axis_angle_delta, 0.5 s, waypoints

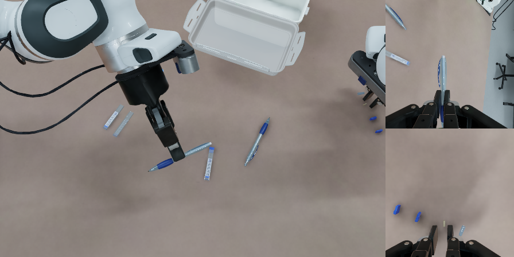R 451 -427 19, 0 0 -100, 85 53 0, 18. L 258 19 157, -61 -39 -70, -70 -16 70, 8. Camera 0 -3 799, 43 -1 -90, 0 -100 1

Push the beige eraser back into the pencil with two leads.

right position: 0.0 0.1 -0.9; rotation: -0.14 -0.09 -0.99 0.6; gripper: 1.7
left position: 0.0 0.0 -0.1; rotation: 0.86 -0.50 0.04 0.1; gripper: 0.5
